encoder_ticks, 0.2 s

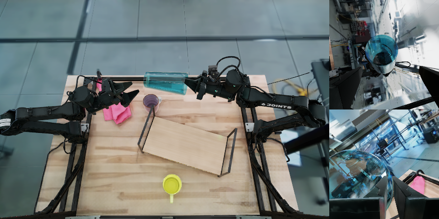R joints -18 70 51 21 -2 35, 133 -66 365, 30 95 5, 79 -22 -58, 6. L joints 14 52 32 30 -5 -85, 98 137 363, 34 -92 20, -15 16 98, 81. Camera -303 13 1038, 42 0 -91, 0 -100 0
1843,2841,2626,2282,2026,2445,6,2203,2638,2413,2389,1993,1086,81

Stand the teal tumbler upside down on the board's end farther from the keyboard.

1843,2841,2626,2282,2026,2445,0,2265,2752,2439,2492,2088,1061,81
